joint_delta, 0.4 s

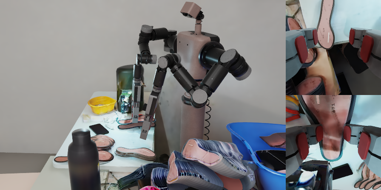R joints 0 114 -18 -53 -83 -74 90, 386 -95 56, 7 1 -100, 26 97 3, 49. L joints -134 -81 131 -107 -42 116 -26, 445 273 149, 15 -19 -97, -57 -82 7, 83. Camera 945 1617 889, -32 -88 -34, -94 34 0

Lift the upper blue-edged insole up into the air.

R540457520376520519452499 L500500500500500500500499
